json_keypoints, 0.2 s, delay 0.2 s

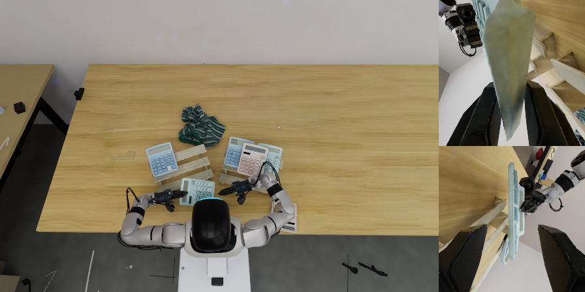R 210 -26 149, -17 93 -34, -41 25 88, 46. L 222 141 119, 26 -95 -15, 47 26 -85, 16. Camera -166 -20 1192, 51 0 -86, 0 -100 0
{"right": {"points": [230.3, -137.2, 190.1, 223.3, -34.2, 120.5, 196.7, -18.0, 178.2]}, "left": {"points": [190.8, 255.5, 136.8, 230.7, 145.7, 104.0, 213.9, 136.4, 134.5]}}

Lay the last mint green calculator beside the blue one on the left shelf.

{"right": {"points": [230.5, -137.1, 189.9, 223.4, -34.2, 120.3, 196.8, -17.9, 178.2]}, "left": {"points": [195.4, 250.1, 138.4, 228.9, 137.3, 112.9, 219.3, 132.4, 129.8]}}
